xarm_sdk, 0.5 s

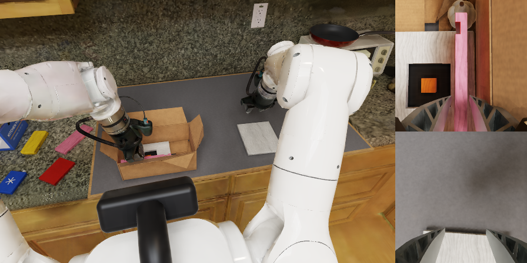R 562 -383 130, 44 0 -90, 2 -100 1, 46. L 417 41 124, 0 -26 -97, -100 1 0, 20. Camera -118 -31 735, 71 -14 -69, -19 -98 0
right.set_servo_cartesian([562.4, -383.2, 129.5, 179.5, -26.1, 1.2])
right.set_gripper_position(463)
left.set_servo_cartesian([416.7, 41.2, 124.5, 179.9, -15.1, -90.6])
left.set_gripper_position(199)

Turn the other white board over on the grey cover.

right.set_servo_cartesian([574.9, -384.1, 79.1, 179.6, -25.9, 0.8])
right.set_gripper_position(436)
left.set_servo_cartesian([415.5, 42.0, 165.0, 179.8, -15.1, -90.5])
left.set_gripper_position(169)
